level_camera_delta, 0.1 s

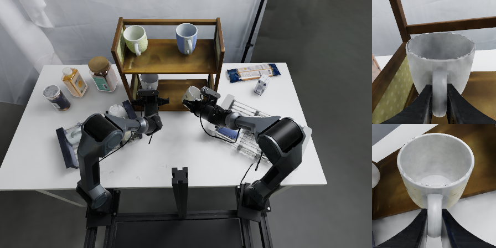R 38 777 531, -36 65 67, 83 56 -9, 13. L -162 774 609, -16 25 95, 98 13 13, 13. Camera 900, 0 87 49, 100 0 0

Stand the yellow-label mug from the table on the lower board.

R484508539517489478487 L494515529506481490487
